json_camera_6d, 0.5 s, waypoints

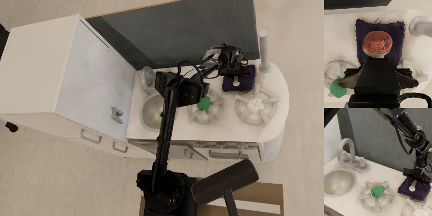R 249 -99 849, 35 35 87, 92 3 -38, 14. Camera 845, -37 -33 -87
{"arm": {"position": [0.249, -0.099, 0.849], "rotation": [0.164, -0.936, 0.312, 0.922, 0.033, -0.385], "gripper": 0.014}}

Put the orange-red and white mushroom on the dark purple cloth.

{"arm": {"position": [0.255, -0.100, 0.860], "rotation": [0.140, -0.942, 0.305, 0.925, 0.015, -0.379], "gripper": 0.042}}
